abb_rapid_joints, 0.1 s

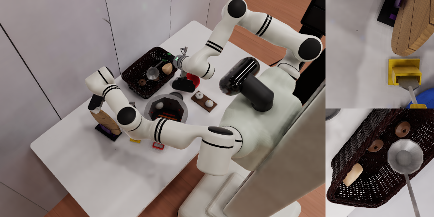R joints 116 93 8 89 -115 84 -13, 457 -90 278, 73 -29 -62, 62 66 42, 18. L joints -68 -85 -57 -33 91 -91 318, 380 200 158, -19 -18 -97, 47 -88 7, 19. Camera -96 540 1202, 36 -39 -85, -74 -68 0
T_ROB_R: MoveAbsJ [115.9,92.7,7.6,89.2,-114.8,83.8,-12.9], vmax, fine, tool0;
T_ROB_R: g_MoveTo 18.0;
T_ROB_L: MoveAbsJ [-67.7,-85.3,-56.6,-33.1,90.5,-91.3,318.4], vmax, fine, tool0;
T_ROB_L: g_MoveTo 18.9;

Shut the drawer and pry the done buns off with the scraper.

T_ROB_R: MoveAbsJ [113.2,82.3,14.0,91.4,-106.1,82.5,-13.6], vmax, fine, tool0;
T_ROB_R: g_MoveTo 0.0;
T_ROB_L: MoveAbsJ [-68.1,-86.9,-56.3,-30.2,91.0,-90.4,320.0], vmax, fine, tool0;
T_ROB_L: g_MoveTo 0.0;
